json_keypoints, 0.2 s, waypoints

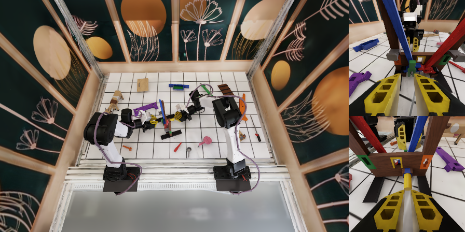R 335 -3 41, -27 86 -43, 95 30 -1, 9. L 305 127 69, 34 -90 -27, -94 -35 -1, 21. Camera -182 3 951, 51 1 -86, -1 -100 -1
{"right": {"points": [367.9, -106.4, 92.0, 321.0, -7.4, 40.8, 349.1, 1.4, 40.5]}, "left": {"points": [264.3, 235.1, 101.5, 285.7, 119.6, 69.3, 324.3, 134.1, 69.5]}}

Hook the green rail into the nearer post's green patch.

{"right": {"points": [367.9, -106.4, 92.2, 321.2, -7.4, 41.0, 348.9, 1.3, 40.8]}, "left": {"points": [259.9, 234.6, 103.9, 276.1, 118.1, 72.5, 315.3, 131.0, 72.3]}}
